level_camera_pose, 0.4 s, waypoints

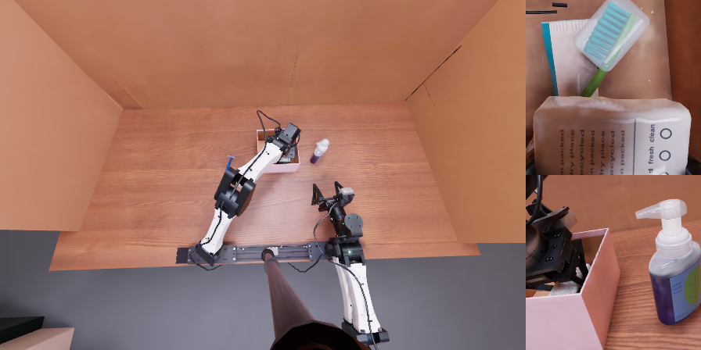R 248 726 212, -21 13 97, 96 21 18, 91. L 104 837 414, 19 91 36, 98 -18 -6, 53. Camera 894, 0 94 33, 100 0 0
R562682303479513597596521518091 L526709353519591536598482494053

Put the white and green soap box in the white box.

L526713351518592534598483494043
